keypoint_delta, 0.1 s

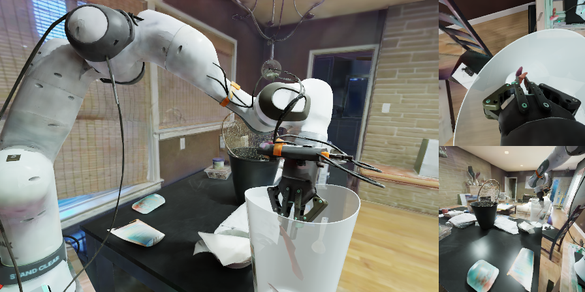R 158 277 419, -21 92 -33, -71 9 69, 19. Camera 530, 0 21 98, 100 -2 0

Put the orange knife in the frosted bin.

R500531491487503515515500488
